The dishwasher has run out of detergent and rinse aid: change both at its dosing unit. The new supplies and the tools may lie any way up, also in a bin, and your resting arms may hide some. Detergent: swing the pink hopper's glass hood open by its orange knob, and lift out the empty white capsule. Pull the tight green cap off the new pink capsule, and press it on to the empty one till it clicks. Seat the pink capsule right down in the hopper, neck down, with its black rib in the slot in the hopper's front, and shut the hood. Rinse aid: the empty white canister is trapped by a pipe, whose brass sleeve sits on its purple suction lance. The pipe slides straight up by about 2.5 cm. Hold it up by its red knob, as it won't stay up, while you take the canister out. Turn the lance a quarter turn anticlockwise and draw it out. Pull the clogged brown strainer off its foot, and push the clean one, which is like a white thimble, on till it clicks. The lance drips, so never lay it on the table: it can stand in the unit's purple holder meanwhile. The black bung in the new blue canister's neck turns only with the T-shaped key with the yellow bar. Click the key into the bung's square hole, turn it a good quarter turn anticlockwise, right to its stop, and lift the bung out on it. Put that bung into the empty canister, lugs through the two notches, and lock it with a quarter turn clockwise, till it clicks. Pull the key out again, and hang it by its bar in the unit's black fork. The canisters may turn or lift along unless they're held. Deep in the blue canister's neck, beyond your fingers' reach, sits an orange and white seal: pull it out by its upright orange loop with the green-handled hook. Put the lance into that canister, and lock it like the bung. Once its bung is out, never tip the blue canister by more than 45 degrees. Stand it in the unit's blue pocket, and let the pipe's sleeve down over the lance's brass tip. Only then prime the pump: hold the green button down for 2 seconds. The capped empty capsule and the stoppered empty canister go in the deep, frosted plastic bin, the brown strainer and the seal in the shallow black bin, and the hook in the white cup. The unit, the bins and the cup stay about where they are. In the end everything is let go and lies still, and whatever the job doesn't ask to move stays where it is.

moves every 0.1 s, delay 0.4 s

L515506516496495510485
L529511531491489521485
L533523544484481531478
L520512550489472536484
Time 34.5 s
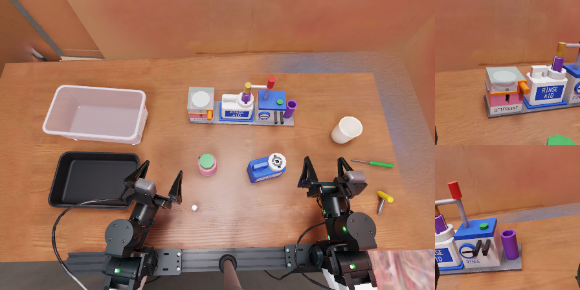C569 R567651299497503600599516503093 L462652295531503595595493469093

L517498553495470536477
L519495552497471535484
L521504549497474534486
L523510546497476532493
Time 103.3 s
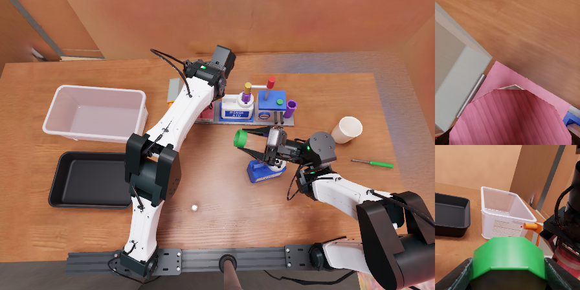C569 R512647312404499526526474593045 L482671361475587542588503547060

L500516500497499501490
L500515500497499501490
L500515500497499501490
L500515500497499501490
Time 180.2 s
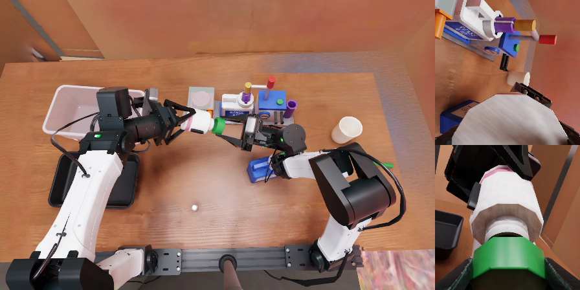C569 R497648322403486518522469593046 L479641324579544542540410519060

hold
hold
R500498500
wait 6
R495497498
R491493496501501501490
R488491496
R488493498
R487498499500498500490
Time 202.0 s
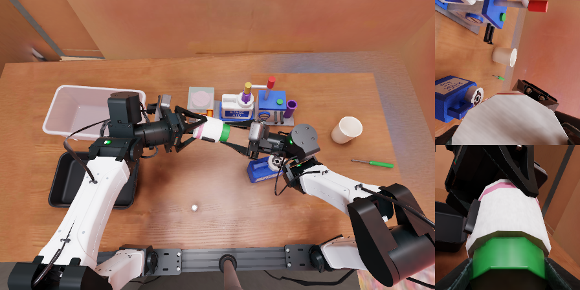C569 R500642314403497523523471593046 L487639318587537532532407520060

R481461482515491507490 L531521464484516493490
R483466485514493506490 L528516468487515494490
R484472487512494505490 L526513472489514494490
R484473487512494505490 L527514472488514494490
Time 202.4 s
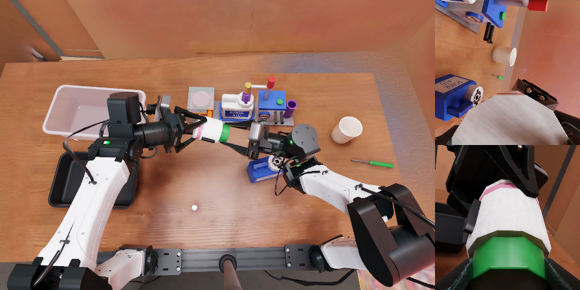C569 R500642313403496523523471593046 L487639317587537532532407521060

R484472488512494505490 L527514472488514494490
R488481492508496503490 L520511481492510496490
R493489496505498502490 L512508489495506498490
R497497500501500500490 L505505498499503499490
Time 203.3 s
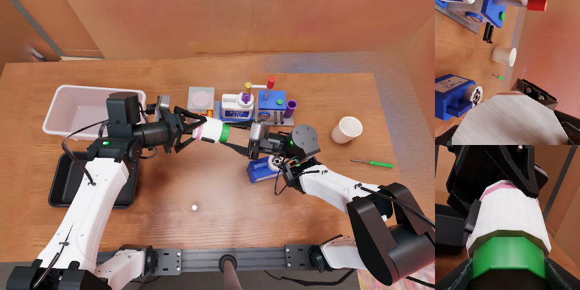C569 R500642313403496522522471593046 L487639317587537533532407521060

R500504502 L500504503
R500504502 L500504503
R500504502 L500504503
R500504502 L500504503
R500504502 L500504503
R500504502 L500504503
R500503501 L500504502
L500502501
hold
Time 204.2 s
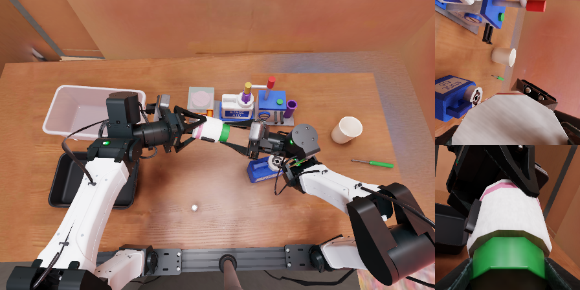C569 R500642314403496522522470593046 L487638318587537533532407520060

hold
R500501499499500500531
R500501499500500500531
R500500499500500500525
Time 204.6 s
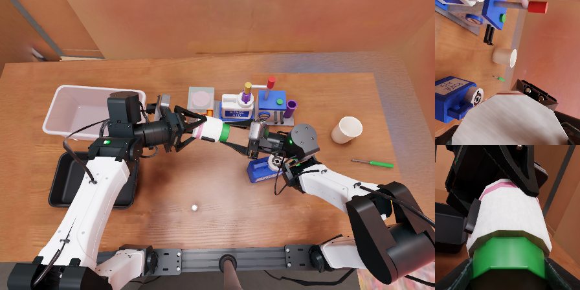C569 R500642314403496523523471593046 L487639318587537533532407520060

L497501501
L497501501
L497501502
L497501501
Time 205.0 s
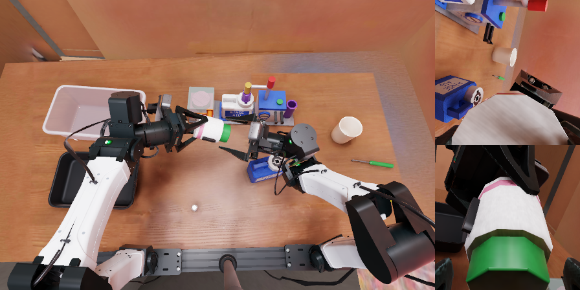C569 R500643314403497523523472593075 L488639318587537532532407520060

L497501501
L497501502
L497501501
R516497494501499500500 L497501501
R532495488502499501500 L497501501
R542498486495504501500 L497501501
R542502485487509502500 L497501501
R538509486476515504500 L498501501
R536514488468520505500
R536515492465524507493 L475506511503502511490
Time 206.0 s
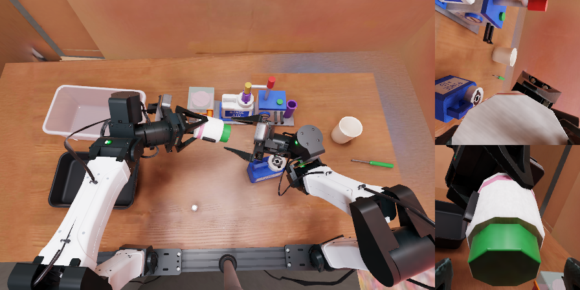C569 R505643314403497525525471593075 L488639318587537532532407520060

R538512495466528508493 L451510522505505523490
R540512497466531509494 L432503537517509531490
R542512498467533509500 L427495544528514536490
R543511498470535510495 L425495542530517539490
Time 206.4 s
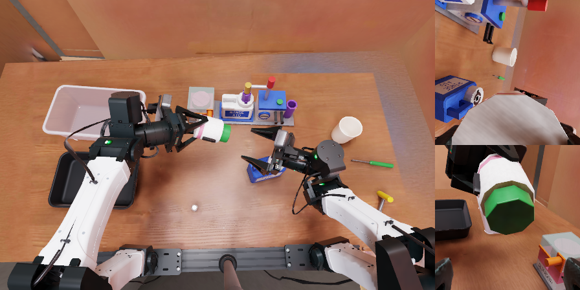C569 R517647307408504538538496592073 L487640317587539531533408523060

R544512498471537510500 L424498539527517540490
R545514498472539510495 L422504537523516541490
R546514499473540509500 L420507535520515542490
R546509500476541509495 L419512534517514542490
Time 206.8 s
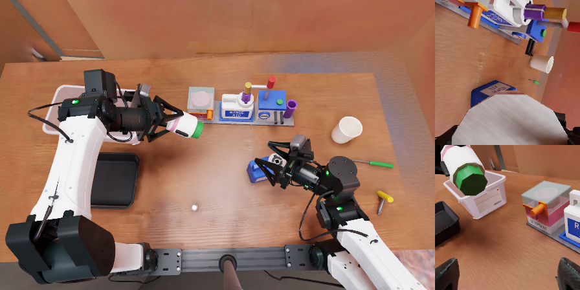C569 R528651303422519559562531572066 L468642325576560526556420520060

R546502500479542508500 L418516533515513542490
R547498499482544508495 L420527529512512540490
R548500498484545507500 L421535526509511539490
R550501497486547506495 L436540518506509532490
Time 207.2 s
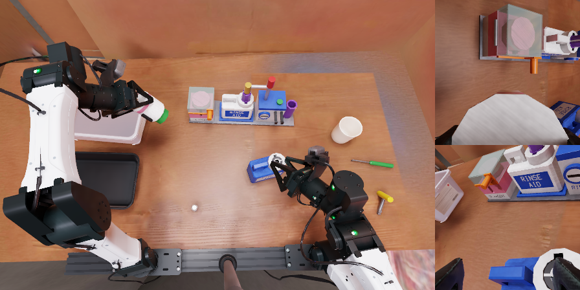C569 R541659299445540574579553530059 L444642338554577533583444494060

R551501496488548504500 L450542512503507526490
R552502495490550502494 L475541502500504516490
R553504494491551500500 L492540497498502509490
R554505492494552497494 L500545494496500505490
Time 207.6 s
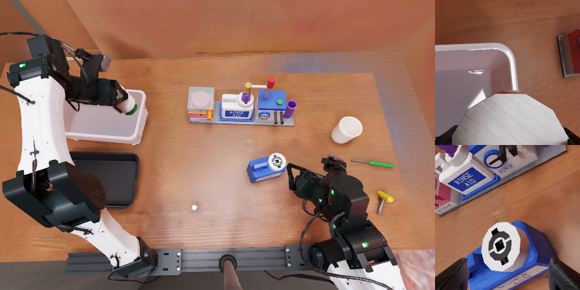C569 R553664295475559577580557482053 L422651349528587542595480478060

R555504491497551495500 L500546495496499503490
R556504490501551492494 L501539495497499502490
R556503489503550489500 L502535496497499502490
R558504487506550484500 L502532496496499502490
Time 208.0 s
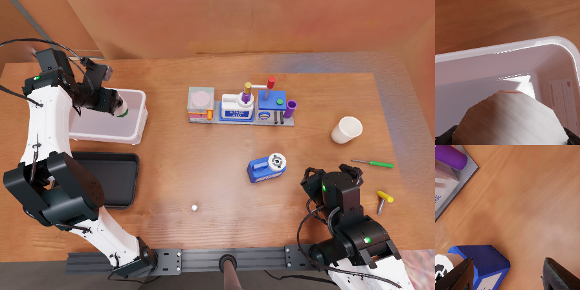C569 R567669291509573567562548439046 L414665352517588544596496472060

R559504485508548481500 L502530496496499502490
R561504483510545476500 L501527496496498501490
R562507480511543472500 L500524496497498501490
R562509477511537469500 L499521497497498501490
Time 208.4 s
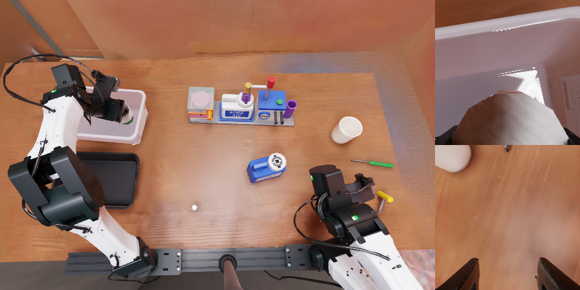C569 R582675287544576547531536412039 L415676351516588544596497472060

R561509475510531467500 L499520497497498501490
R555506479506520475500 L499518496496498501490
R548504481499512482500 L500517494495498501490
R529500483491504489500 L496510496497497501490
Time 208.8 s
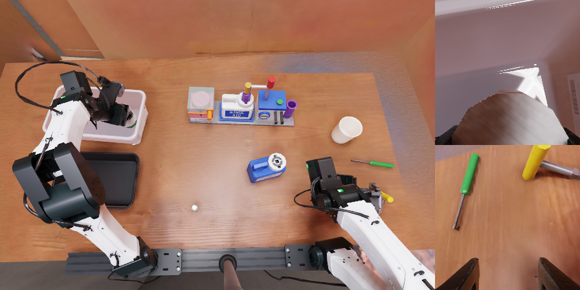C569 R600681284576562522497537407039 L416682351516588544596497471060

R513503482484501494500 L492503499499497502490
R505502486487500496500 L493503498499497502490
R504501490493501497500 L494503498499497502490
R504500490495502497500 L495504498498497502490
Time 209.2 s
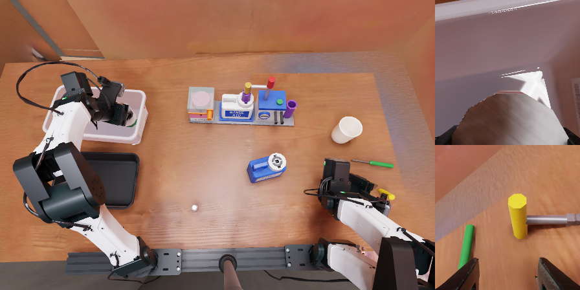C569 R616684282590541512485556419039 L415682352516588546596498471060

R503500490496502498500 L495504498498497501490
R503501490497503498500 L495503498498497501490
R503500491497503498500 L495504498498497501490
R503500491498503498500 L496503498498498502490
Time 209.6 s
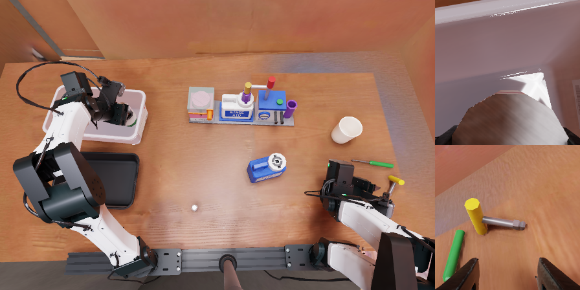C569 R618684280591540510488549413039 L415682352515587546596498471060

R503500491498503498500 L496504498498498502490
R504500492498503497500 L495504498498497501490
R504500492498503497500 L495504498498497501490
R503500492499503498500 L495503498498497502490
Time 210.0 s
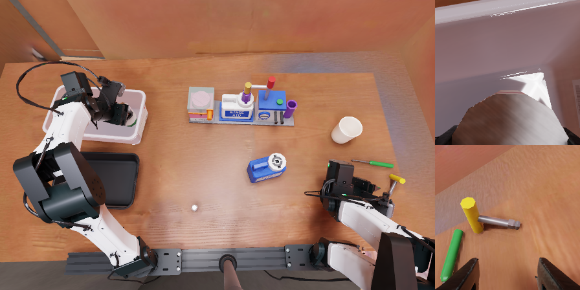C569 R618684280591540509488547413039 L415682352515587546596498471060

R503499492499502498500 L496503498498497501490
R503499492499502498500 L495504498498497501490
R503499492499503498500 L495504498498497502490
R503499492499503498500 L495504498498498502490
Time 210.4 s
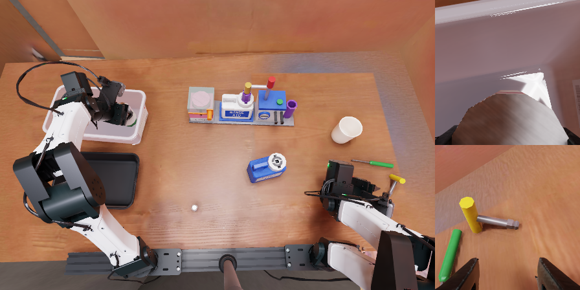C569 R618685280591540509488547412039 L415682352515587546596498471060

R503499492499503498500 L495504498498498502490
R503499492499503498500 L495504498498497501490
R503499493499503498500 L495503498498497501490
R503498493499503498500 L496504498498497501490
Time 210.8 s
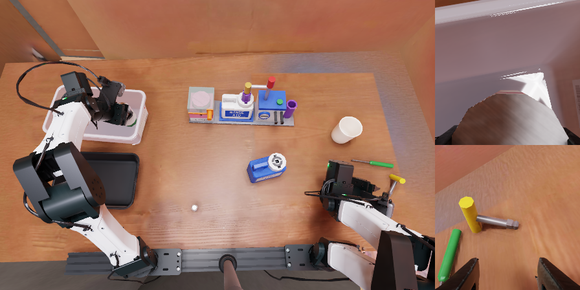C569 R618685280591540509488546412039 L415682352515587546596498471060

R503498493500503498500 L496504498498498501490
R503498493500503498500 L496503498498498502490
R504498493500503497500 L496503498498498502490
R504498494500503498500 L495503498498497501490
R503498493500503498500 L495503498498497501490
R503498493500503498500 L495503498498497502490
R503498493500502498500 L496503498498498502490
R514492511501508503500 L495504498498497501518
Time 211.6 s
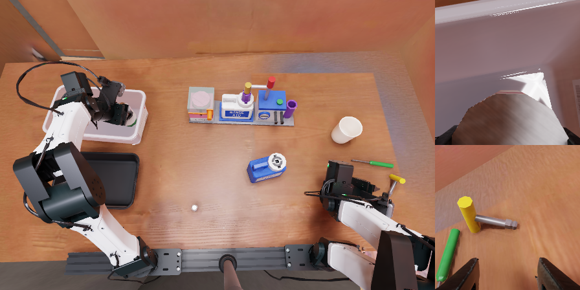C569 R618685280591540508488546412039 L415682352515587546596498471060

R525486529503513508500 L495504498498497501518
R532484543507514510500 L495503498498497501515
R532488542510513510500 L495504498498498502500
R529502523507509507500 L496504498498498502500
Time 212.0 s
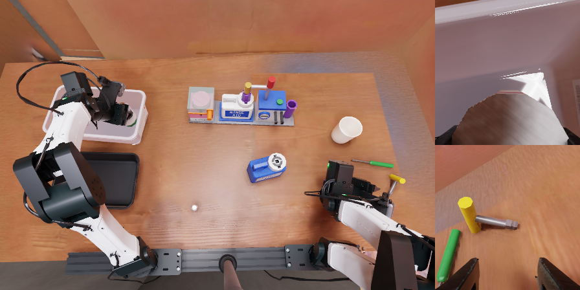C569 R618685280591541507487545412039 L415682352515587546596498471060

R528511509505505504500 L496503498498497501500
R518511500502502502500 L494485491499499501500
R509507497 L493467483500500500500
R503505496497500501500 L508452477503504499500
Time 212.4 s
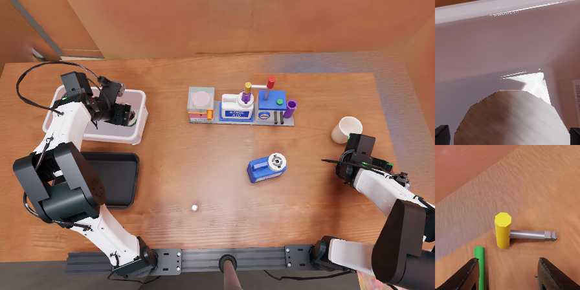C569 R628680292587549496471545416039 L415682352515587546596498471076

R503504496 L520437478508507498500
R503503495 L537431476512511496494
R503503495 L546437474512513493494
R503502495 L561450470512517491491
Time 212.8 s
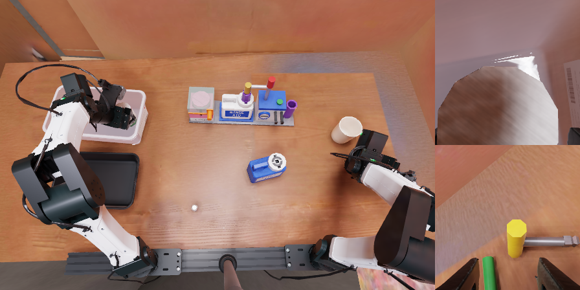C569 R633682294586551496468548419039 L416681348518589541595495471076

R503502495 L570460467512520489494
R503502496 L576476462511522488492
R503502496 L577486462512522487494
R503502496 L577499461512522487491
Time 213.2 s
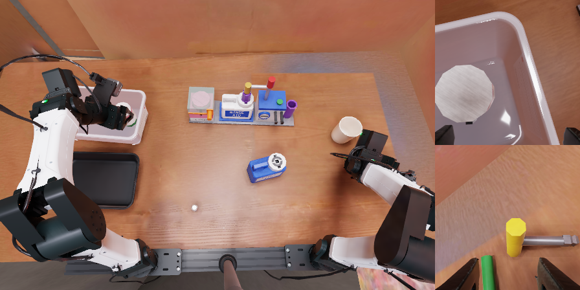C569 R633682294586552496468548418039 L426660340525583549592495461070

R503502495 L577506460511522486494
R503502495 L575515458509521486492
R502502496 L574520458508520486494
R502502497 L572523457506519486492
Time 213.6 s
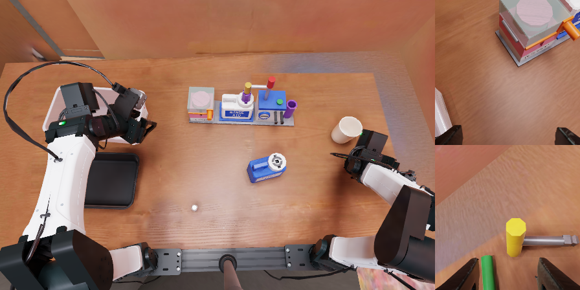C569 R633682294586552496468548418039 L450653329546572552580492440059

R502502497 L570525457504518486495
R502501497 L568525456502517487500
R502501497 L568525456501517487500
R502501497 L566521459500516488500
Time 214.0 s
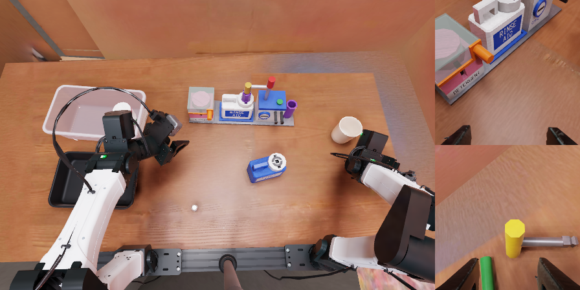C569 R633683294586552496467548418039 L475659317567556548560497420048

R502501497 L563522461497515490500
R502501497 L550523477494508495500
R502501497 L539523494493501499500
R502500497 L519517505493495501500
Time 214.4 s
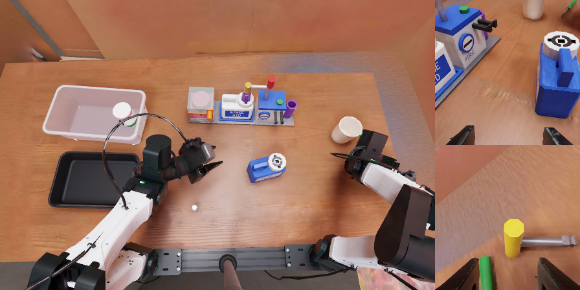C569 R633683294586552496467547418039 L501664304585538537538505408044

R501500498 L508508510495494501500
L502497513498494500500
L502496511499495500500
L502496511500495500500
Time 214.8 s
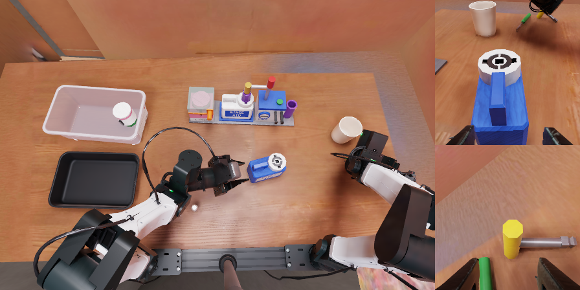C569 R633683293585552495467547418039 L518670295592532522523502403044

L502496510500496500500
L502496510500496500500
L502496510500496500500
L502496510500496500500
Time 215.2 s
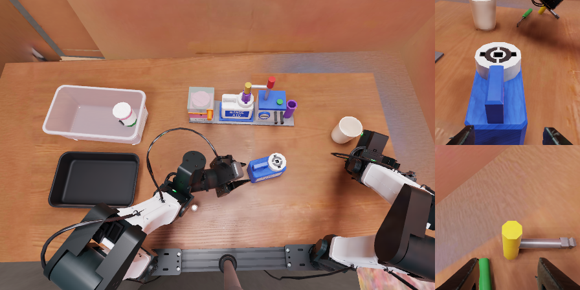C569 R633683293585552495467547418039 L519672295592533523524500403044

L502496510500496500500
L502496510500496500500
L502496510500496500500
L501498507500497500500
L501501504
L500501502
hold
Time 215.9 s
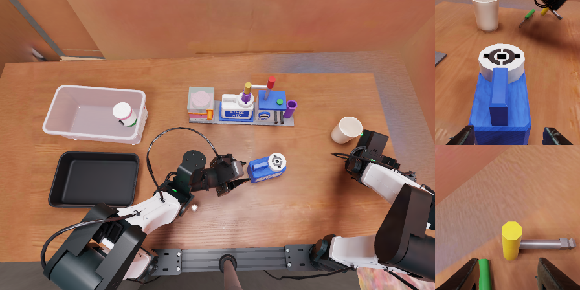C569 R634683293586551495467547418039 L519671296591533524526500403044

hold
hold
R506504496 L507500503
R511508493 L514502506499501500500
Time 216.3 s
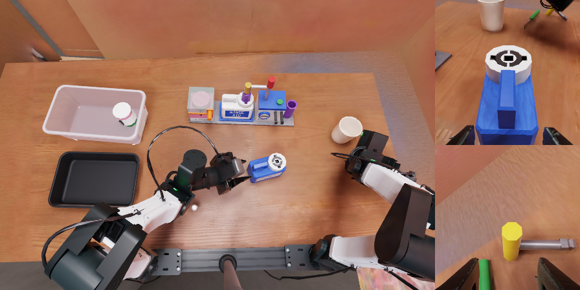C569 R634683293586551495467547418039 L519671297591533526527500404044

R514512492497499501500 L518504507
R514514494496498502500 L518504507500501500500
R513513498496497502500 L517503506
R512513500497497503500 L516504505
R509512501497497503500 L514504505
R507510501498497503500 L511504504
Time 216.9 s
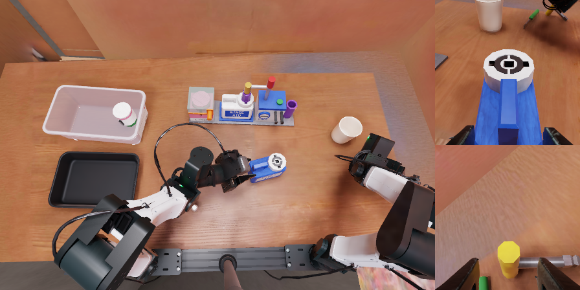C569 R638684291587549494466550420039 L524672299591534524526499403044

R504507503499497503500 L507502503
R501505503499497503500 L503500502
R499502505500497502500
R500500507501497501500 L500500501
